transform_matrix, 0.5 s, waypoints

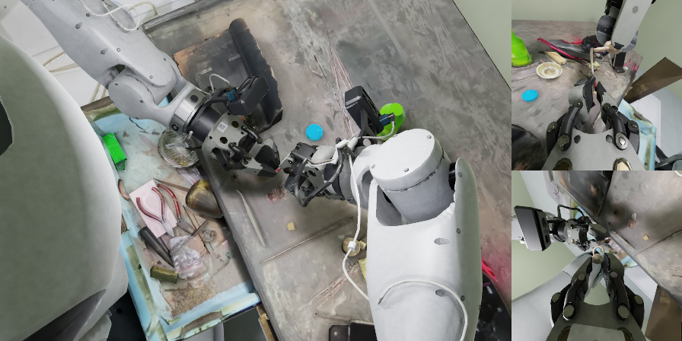R 336 -34 193, -30 55 -78, 28 -73 -63, 19. L 323 -4 126, 45 -87 -18, -79 -49 36, 1. Camera 174 -215 941, 15 26 -95, 87 -50 0
right matrix: 0.911 0.282 -0.300 0.336 0.407 -0.728 0.552 -0.034 -0.063 -0.625 -0.778 0.193; gripper: 0.019
left matrix: 0.404 -0.794 0.454 0.323 0.017 -0.490 -0.872 -0.004 0.915 0.360 -0.184 0.126; gripper: 0.001

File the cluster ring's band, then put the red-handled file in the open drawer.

right matrix: 0.910 0.281 -0.304 0.335 0.409 -0.728 0.551 -0.034 -0.066 -0.625 -0.777 0.193; gripper: 0.000
left matrix: 0.401 -0.793 0.459 0.333 0.021 -0.493 -0.870 -0.008 0.916 0.358 -0.181 0.144; gripper: 0.000
